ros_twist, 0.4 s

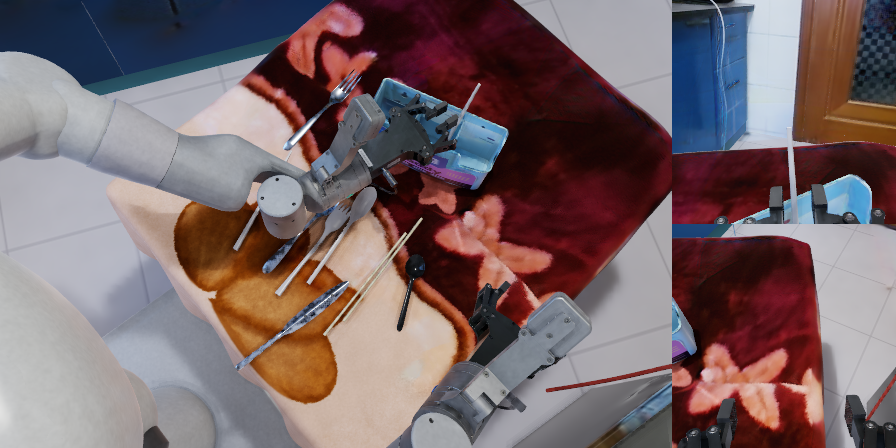R 467 -213 237, 81 13 -58, 15 -99 -3, 70. L 593 59 141, 100 -9 -2, -9 -99 11, 18. Camera 218 -186 1020, 18 23 -96, 79 -61 0

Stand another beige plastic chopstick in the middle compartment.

right_twist: {linear: {x: 0.000, y: 0.000, z: 0.000}, angular: {x: 0.00, y: 0.00, z: 0.00}}
right_gripper: {position: 0.070}
left_twist: {linear: {x: -0.109, y: 0.027, z: 0.007}, angular: {x: -0.02, y: 0.25, z: 0.07}}
left_gripper: {position: 0.019}
